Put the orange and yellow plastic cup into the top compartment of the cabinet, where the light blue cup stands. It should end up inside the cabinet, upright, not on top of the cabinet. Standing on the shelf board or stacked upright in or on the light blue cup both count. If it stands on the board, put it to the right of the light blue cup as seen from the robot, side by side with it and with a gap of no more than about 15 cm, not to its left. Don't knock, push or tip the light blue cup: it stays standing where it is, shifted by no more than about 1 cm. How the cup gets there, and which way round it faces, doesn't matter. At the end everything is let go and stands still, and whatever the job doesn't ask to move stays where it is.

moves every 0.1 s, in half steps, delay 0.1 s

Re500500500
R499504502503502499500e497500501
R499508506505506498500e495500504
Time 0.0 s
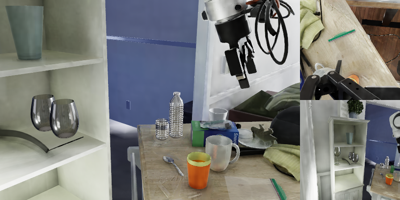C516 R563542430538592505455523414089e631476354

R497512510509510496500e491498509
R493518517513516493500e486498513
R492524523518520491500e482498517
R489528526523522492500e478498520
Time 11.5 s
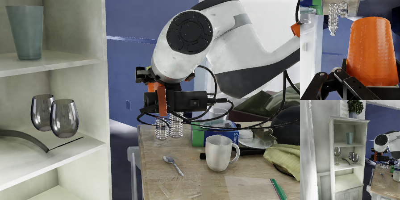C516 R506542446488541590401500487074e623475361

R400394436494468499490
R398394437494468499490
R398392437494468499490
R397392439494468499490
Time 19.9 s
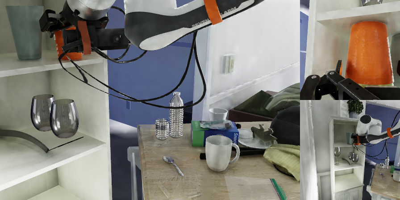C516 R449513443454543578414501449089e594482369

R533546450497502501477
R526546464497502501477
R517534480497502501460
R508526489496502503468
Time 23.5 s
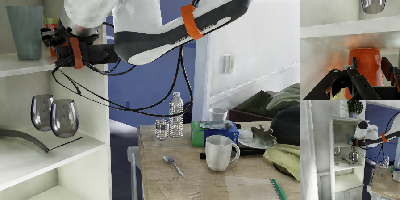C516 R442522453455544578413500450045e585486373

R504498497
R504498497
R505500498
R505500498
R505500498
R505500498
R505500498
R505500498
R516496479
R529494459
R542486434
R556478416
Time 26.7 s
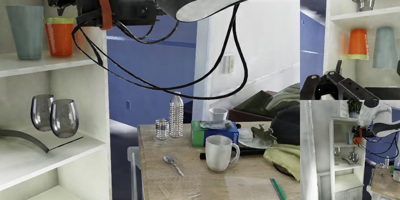C516 R462500418455544578414501449089e611476362

hold
hold
hold
hold
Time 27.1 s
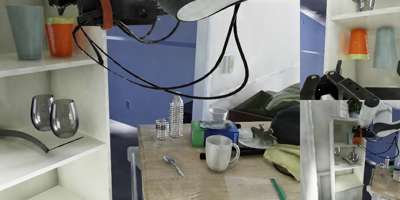C516 R463500418455544578414501450089e612476362

hold
hold
hold
hold
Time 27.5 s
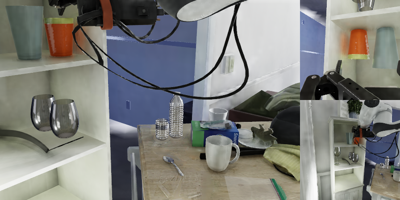C516 R463500418455544578414501450089e612476362

hold
hold
hold
hold
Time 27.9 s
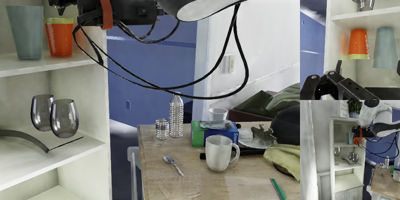C516 R463500418455544578414501450089e612476362

done
